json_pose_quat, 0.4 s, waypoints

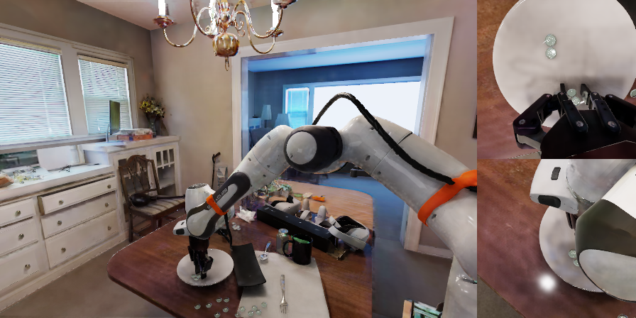R 711 2 24, 0 0 -100, -99 17 0, 34. Camera 123 515 621, 61 -77 -20, -78 -62 0
{"arm": {"position": [0.711, 0.002, 0.024], "rotation": [0.003, 0.646, -0.764, 0.001], "gripper": 0.034}}

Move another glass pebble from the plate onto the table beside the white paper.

{"arm": {"position": [0.709, 0.004, 0.029], "rotation": [0.002, 0.641, -0.768, 0.001], "gripper": 0.000}}
